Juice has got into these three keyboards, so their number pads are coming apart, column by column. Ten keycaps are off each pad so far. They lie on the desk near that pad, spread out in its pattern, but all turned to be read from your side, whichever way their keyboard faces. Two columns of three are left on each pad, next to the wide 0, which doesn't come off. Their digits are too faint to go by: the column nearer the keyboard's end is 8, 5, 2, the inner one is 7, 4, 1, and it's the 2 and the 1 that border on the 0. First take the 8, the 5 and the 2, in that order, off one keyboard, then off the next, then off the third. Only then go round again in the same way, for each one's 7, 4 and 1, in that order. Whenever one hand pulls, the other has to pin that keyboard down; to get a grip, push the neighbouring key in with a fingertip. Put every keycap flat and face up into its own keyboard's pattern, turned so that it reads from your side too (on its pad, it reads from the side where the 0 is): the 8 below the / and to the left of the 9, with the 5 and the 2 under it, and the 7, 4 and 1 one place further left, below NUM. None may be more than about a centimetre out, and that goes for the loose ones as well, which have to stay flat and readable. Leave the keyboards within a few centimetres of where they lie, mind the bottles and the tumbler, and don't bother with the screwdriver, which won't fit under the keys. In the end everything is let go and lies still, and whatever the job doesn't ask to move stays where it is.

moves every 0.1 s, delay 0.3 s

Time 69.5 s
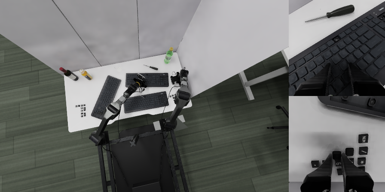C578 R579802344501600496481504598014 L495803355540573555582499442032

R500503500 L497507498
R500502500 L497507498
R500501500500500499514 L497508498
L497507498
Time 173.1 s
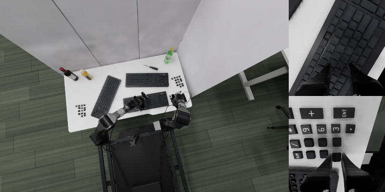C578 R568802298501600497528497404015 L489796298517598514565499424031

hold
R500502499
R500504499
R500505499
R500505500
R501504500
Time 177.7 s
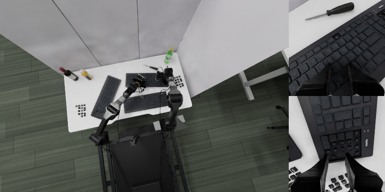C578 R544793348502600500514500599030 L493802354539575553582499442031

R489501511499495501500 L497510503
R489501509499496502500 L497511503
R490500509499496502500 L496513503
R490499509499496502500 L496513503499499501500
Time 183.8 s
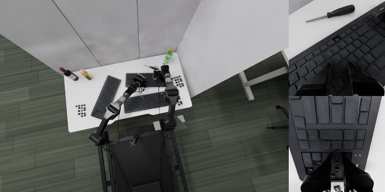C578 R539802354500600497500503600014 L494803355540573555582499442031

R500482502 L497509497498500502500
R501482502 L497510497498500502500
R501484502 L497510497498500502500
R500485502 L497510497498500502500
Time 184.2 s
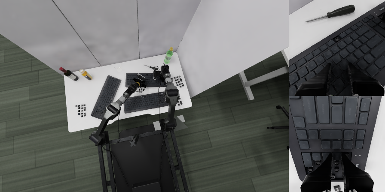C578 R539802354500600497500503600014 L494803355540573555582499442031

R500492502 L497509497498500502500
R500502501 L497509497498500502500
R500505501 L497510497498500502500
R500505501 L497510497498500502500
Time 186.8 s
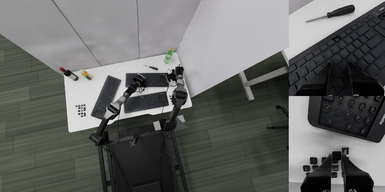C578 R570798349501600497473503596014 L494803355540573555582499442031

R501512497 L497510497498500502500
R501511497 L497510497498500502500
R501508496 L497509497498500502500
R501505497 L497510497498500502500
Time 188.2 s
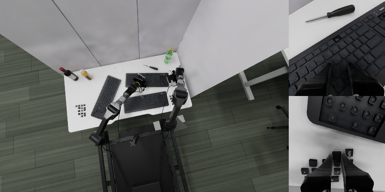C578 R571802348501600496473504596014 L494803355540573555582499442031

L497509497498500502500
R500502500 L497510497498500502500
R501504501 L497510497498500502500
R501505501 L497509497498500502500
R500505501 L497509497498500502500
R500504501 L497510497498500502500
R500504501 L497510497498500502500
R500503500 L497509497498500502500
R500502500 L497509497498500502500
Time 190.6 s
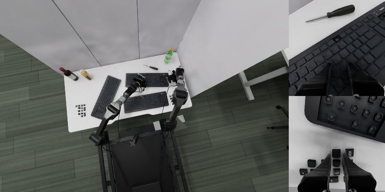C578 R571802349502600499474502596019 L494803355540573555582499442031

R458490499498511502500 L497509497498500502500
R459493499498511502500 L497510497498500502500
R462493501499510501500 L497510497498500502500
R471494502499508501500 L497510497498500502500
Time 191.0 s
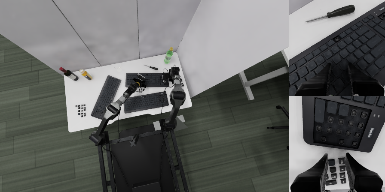C578 R557797349501600499485501599030 L494803355540573555582499442031

R475495502499507501500 L497510497498500502500
R478497502499506501500 L497509497498500502500
R479498501499505501500 L497510497498500502500
R481498501499504501500 L497510497498500502500
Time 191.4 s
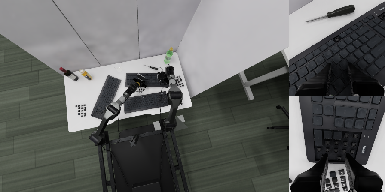C578 R547796350501600498494502600030 L494803355540573555582499442031

R483498501499504501500 L497509497498500502500
R487497501499504501500 L497509497498500502500
R491499501 L497510497498500502500
R493502501 L497510497498500502500
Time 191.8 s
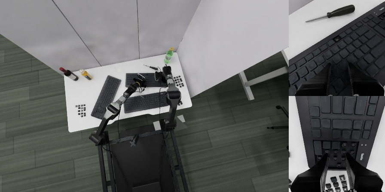C578 R542797350501600497498503600030 L494803355540573555582499442031

R494505501 L497510497498500502500
R494505502 L497509497498500502500
R494502502 L497509497498500502500
R494500501 L497510497498500502500
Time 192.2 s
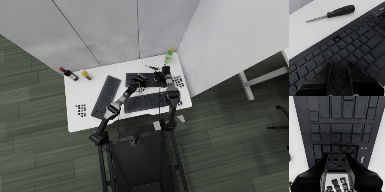C578 R541798350501600495499505600030 L494803355540573555582499442031

R494499501 L497510497498500502500
R494499501 L497509497498500502500
R494499501 L497509497498500502500
R495499501 L497510497498500502500
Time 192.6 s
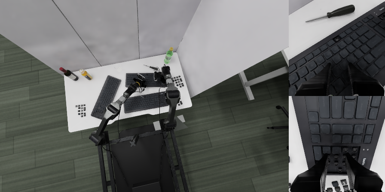C578 R541799350501600495500505600030 L494803355540573555582499442031

R497499501 L497510497498500502500
R498499501 L497509497498500502500
L497509497498500502500
L497510497498500502500
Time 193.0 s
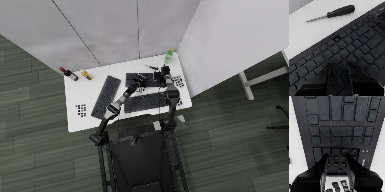C578 R540799350501600495500505600030 L494803355540573555582499442031

L497510497498500502500
L497509497498500502500
L497509497498500502500
R500502501 L497509497498500502500
R500504501 L497510497498500502500
R500506501 L497510497498500502500
R500507500 L497510497498500502500
R500508499 L497510497498500502500
R501508498 L497509497498500502500
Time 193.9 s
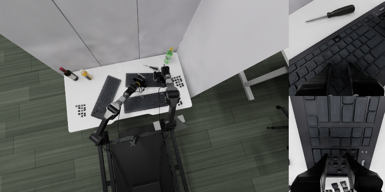C578 R540799350500600496500504600030 L494803355540573555582499442031

R501508497 L497509497498500502500
R501509495 L497509497498500502500
R501508494 L497510497498500502500
R501508494 L497510497497500502500
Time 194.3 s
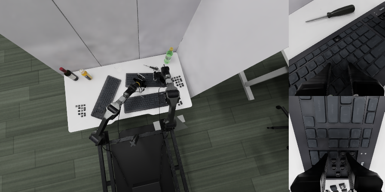C578 R540801351500600497500503600030 L494803355540573555582499442031

R501506494 L497510497497500502500
R501505495 L497509497
R501505495 L497509497
R501505495 L497509497
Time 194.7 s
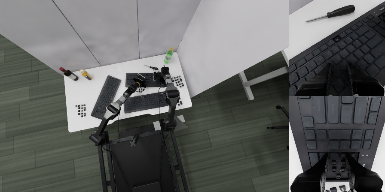C578 R540802351500600497500503600030 L494803355540574555582499442031

R501505495498500499495 L497509497
R501504495498500499495 L497509497
R501504495499500500493 L497509497
R501504497499500500493 L497509497
R501504498499500500493 L497509497
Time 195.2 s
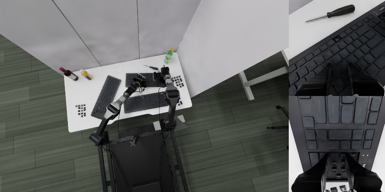C578 R540802350500600497501503600027 L494803355539574555582499442031

R501503499499500500493 L497509497
R501503500500500500493 L497509497
R501503501500500500493 L497509497
R501503501500500500494 L497509497
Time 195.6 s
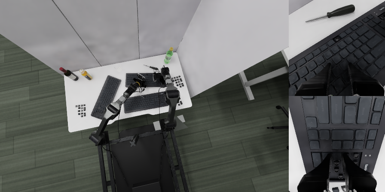C578 R539802349500600496501504600018 L494803355539574555582499442031

R501503501500500500494 L497509497
R501503501500500500495 L497509497
R501503501500500500507 L497509497
R501496501 L497509497
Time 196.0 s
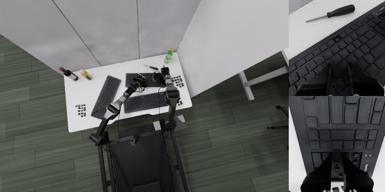C578 R539802349500600496501504600014 L494803355539574555582499442031

R500488502502500500500 L497509497
R500485501 L497509497
R500481501503500500500 L497509497
R501482501503500500500 L497509497
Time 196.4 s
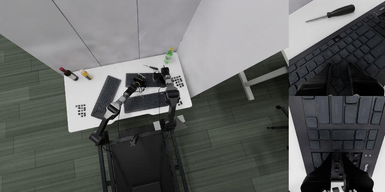C578 R539802349500600496501504600014 L494803355539574555582499442031

R501483502503500500500 L497509497
R501483502503500500500 L497509497
R501483502503500500500 L497509497
R501483502 L497509497
R501483502 L497509497
R501484502 L497509497
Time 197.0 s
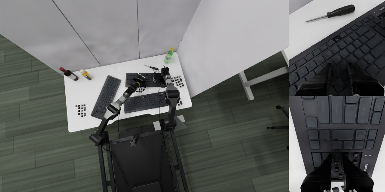C578 R539802349500600497500503600014 L494803355539574555582499442031

R501485502 L497509497
R500489502 L497509497
L497509497
R500504501 L497509497
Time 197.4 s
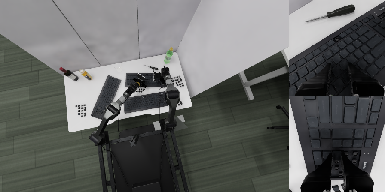C578 R540799350500600499501501600014 L494803355539574555582499442031

R500504501 L497509497
R500504500 L497509497
R500503500 L497509497
R500503500 L497509497
L497509497
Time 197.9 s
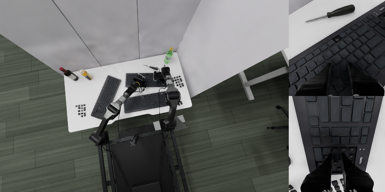C578 R540797350500600500501500600014 L494803355539574555582499442031

L497509497
L497509497
L497509497
R513496498501497500500 L497509497
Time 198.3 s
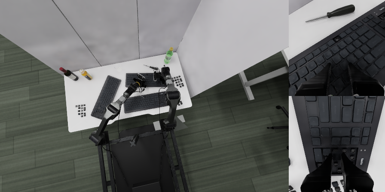C578 R540798350500600499501501600014 L494803355539574555582499442031

R526493495501494499500 L497509497
R537493492501491499500 L497509497
R541494490500491499500 L497509497
R542497489500490499500 L497509497
R541499489500490499500 L497509497
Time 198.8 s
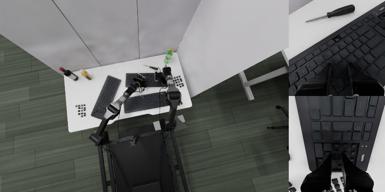C578 R546796349500600499497501600014 L494803355539574555582499442031

R540501489500490499500 L497509497
R536502490499491499500 L497509497
R526502493500493499500 L497509497
R521504494499493499500 L497509497
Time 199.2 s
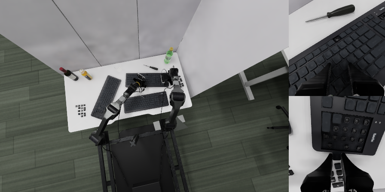C578 R560796345500600498487502599014 L494803355539574555582499442031

R518506494499494499500 L497509497
R516507494499494499500 L497509497
R514509495499495500500 L497509497
R512509495498496500500 L497509497
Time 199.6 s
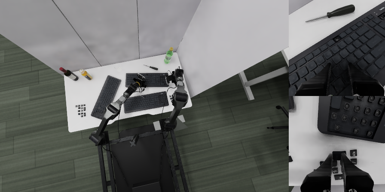C578 R568796344501600498481502598014 L494803355539574555582499442031

R509508495498497500500 L497509497
R505508497 L497509497
R502509499 L497509497
R501510499 L497509497
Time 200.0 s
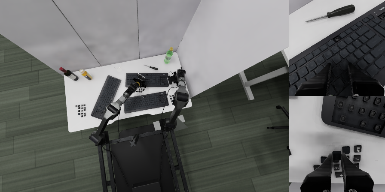C578 R572798343501600497477503597014 L494803355539574555582499442031

R501511499 L497509497
R500508497 L497509497
R500506497 L497509497
R500504496 L497509497
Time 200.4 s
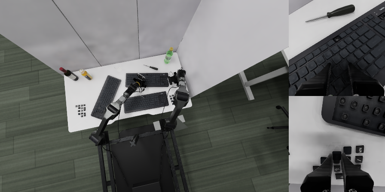C578 R573800343501600497477503597014 L494803355539574555582499442031

R501504496 L497509497
R501504496 L497509497
R500504496 L497509497
R500503497 L497509497
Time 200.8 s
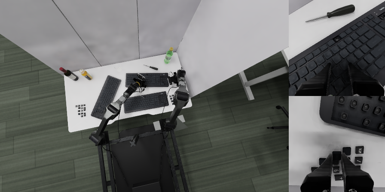C578 R573801344501600497477503597014 L494803355539574555582499442031

R500502499 L497509497
L497509497
L497509497
L497509497
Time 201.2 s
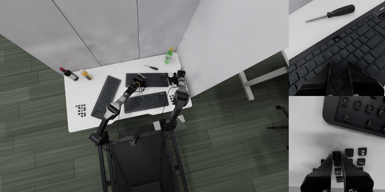C578 R573802342500600496476504597014 L494803355539574555582499442031

L497509497
L497509497
R499501500 L497509497
R499502500 L497509497
R499503500 L497509497
R499505500 L497509497
R500505500 L497509497
R500505500 L497509497
R500503500 L497509497
R499502499 L497509497
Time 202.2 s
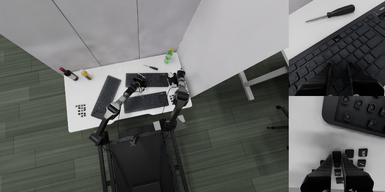C578 R573803342501600496476504597014 L494803355539574555582499442031

R499501499500499500514 L497509497
L497509497
R500500500500500500496 L497509497
R500500500500500500493 L497509497
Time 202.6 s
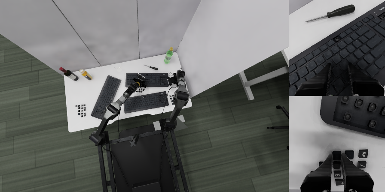C578 R573804343501600497476504597017 L494803355539574555582499442031

L497509497
L497509497
L497509497
L497509497
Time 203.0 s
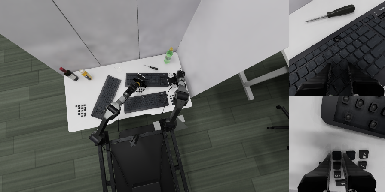C578 R573804343501600497475504597019 L494803355539574555582499442031

R500493499501500500500 L497509497
R500486499503500499500 L497509497
R488480501503504499500 L497509497
R477476503504507500500 L497509497
R466478504503509501512 L497509497
R460482502501510501512 L497509497
R458488501499510502506 L497509497
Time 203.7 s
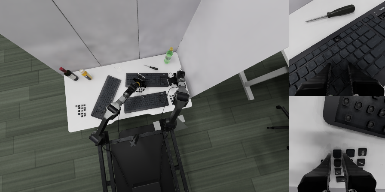C578 R572801343502600499476502597019 L494803355539574555582499442031

R457492501498510502500 L497509497
R458494502497510502500 L497509497
R461494504498510501500 L497509497
R470496503499508501500 L497509497
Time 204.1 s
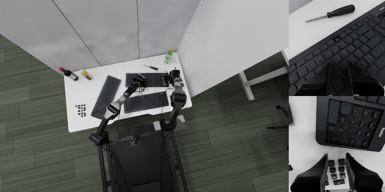C578 R559797344501600500485500599030 L494803355539574555582499442031

R475498502499506501500 L497509497
R478499502499506501500 L497509497
R479499503498505501500 L497509497
R481499502499505501500 L497509497
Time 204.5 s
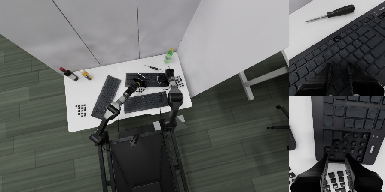C578 R548796345501600498494502600030 L494803355539574555582499442031

R484498502499504501500 L497509497
R488498501499503501500 L497509497
R491500501 L497509497
R494503501 L497509497
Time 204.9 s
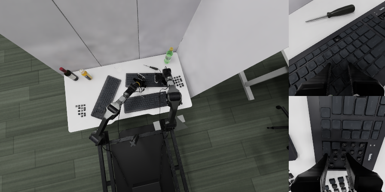C578 R542797345501600497498503600030 L494803355539574555582499442031

R495505501 L497509497
R495505502 L497509497
R495503502 L497509497
R495501502 L497509497
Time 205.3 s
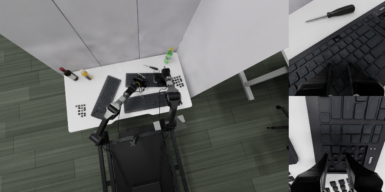C578 R541798345501600496499504600030 L494803355539574555582499442031

R495500502 L497509497
R495500501 L497509497
R495499502 L497509497
R495499502 L497509497
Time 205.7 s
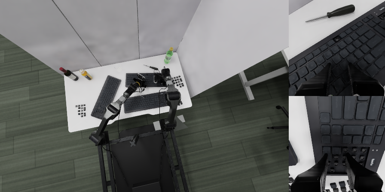C578 R541799345501600495499505600030 L494803355539574555582499442031

R496499501 L497509497
R497499501 L497509497
R498499501 L497509497
L497509497
L497509497
L497509497
